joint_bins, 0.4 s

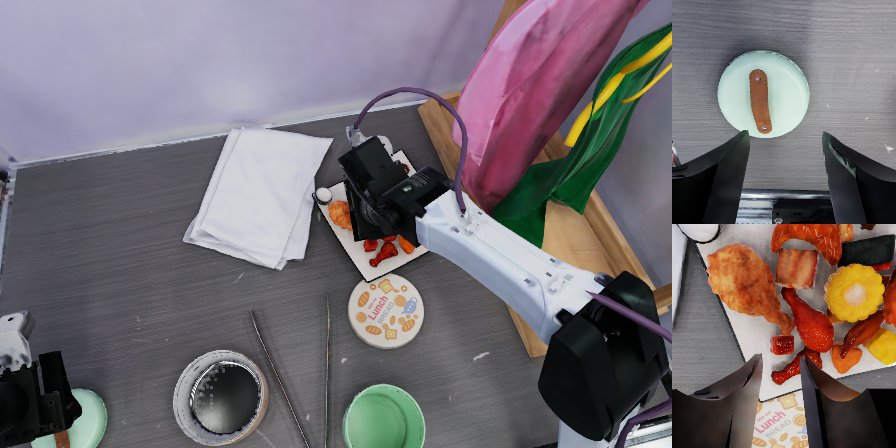R joints 24 119 98 -42 11 20, 447 -133 85, 48 0 -88, 1 -100 1, 32. L joints 19 79 58 -49 7 18, 257 387 105, 34 0 -94, 0 -100 0, 57. Camera 147 2 769, 42 -10 -90, -22 -98 0

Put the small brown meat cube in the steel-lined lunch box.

128 128 128 128 128 128 91 137 136 130 128 128 130 168
